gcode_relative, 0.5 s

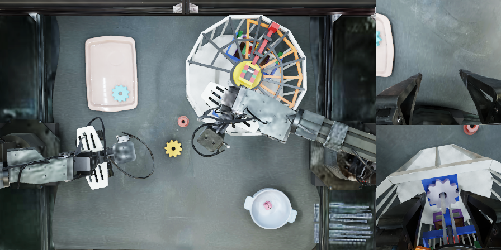R 136 -110 129, -4 1 -100, 58 82 -1, 52. L 17 218 97, 3 -13 -99, -97 -23 0, 60. Camera 113 0 897, -3 -1 -100, 0 -100 1

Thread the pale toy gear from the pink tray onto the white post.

T1 G91 G1 X0.0 Y0.0 Z0.0 A0.0 B0.0 C0.0 S40.2
T2 G91 G1 X2.6 Y13.4 Z2.5 A-0.2 B0.0 C0.0 S60.4
